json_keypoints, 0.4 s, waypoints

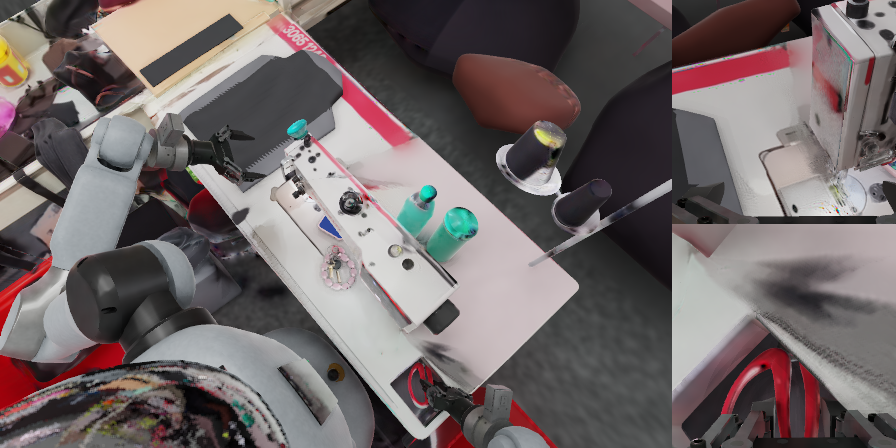R 276 -159 45, 3 50 -87, 66 -66 -36, 29. L 298 471 235, 75 -29 -60, -37 -93 -1, 102. Camera 118 -10 1069, 23 27 -94, 76 -65 0
{"right": {"points": [272.5, -219.3, 148.5, 259.8, -143.3, 53.3, 292.4, -175.6, 35.8]}, "left": {"points": [208.5, 505.3, 306.4, 276.1, 414.0, 234.3, 320.8, 527.3, 235.7]}}

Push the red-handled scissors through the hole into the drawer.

{"right": {"points": [247.1, -208.8, 137.1, 267.5, -148.2, 35.1, 282.8, -160.8, 32.7]}}
